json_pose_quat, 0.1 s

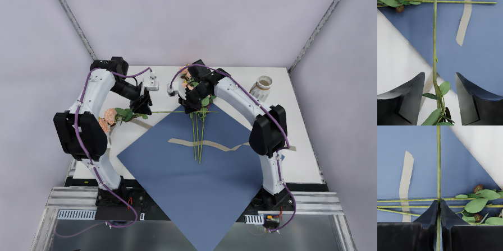R 350 43 144, -4 64 -77, 100 4 -1, 4. L 335 194 184, 0 -74 -68, -99 -7 8, 43. Camera -114 15 842, 49 2 -87, 3 -100 -1
{"right": {"position": [0.350, 0.043, 0.144], "rotation": [0.248, -0.652, -0.679, -0.231], "gripper": 0.004}, "left": {"position": [0.335, 0.194, 0.184], "rotation": [0.300, 0.682, -0.611, 0.268], "gripper": 0.043}}

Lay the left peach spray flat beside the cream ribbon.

{"right": {"position": [0.346, 0.044, 0.148], "rotation": [0.264, -0.644, -0.679, -0.231], "gripper": 0.000}, "left": {"position": [0.342, 0.197, 0.167], "rotation": [0.285, 0.672, -0.622, 0.284], "gripper": 0.042}}
